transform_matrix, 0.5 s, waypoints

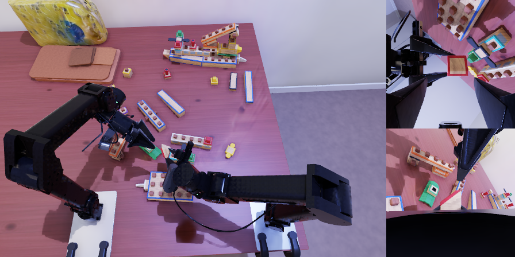R 174 49 132, 69 59 -41, 68 -34 65, 31. L 199 104 169, -31 -79 -53, 72 17 -67, 59. Camera -110 -43 851, 47 2 -88, 4 -100 0
right matrix: -0.240 0.681 0.692 0.174 0.731 -0.343 0.591 0.049 0.639 0.648 -0.415 0.132; gripper: 0.031
left matrix: -0.624 0.718 -0.307 0.199 0.588 0.173 -0.790 0.104 -0.514 -0.674 -0.531 0.169; gripper: 0.059

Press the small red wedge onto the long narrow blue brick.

right matrix: -0.251 0.677 0.692 0.171 0.702 -0.365 0.612 0.054 0.667 0.639 -0.384 0.143; gripper: 0.000
left matrix: -0.624 0.719 -0.306 0.198 0.590 0.176 -0.788 0.104 -0.512 -0.672 -0.534 0.169; gripper: 0.060
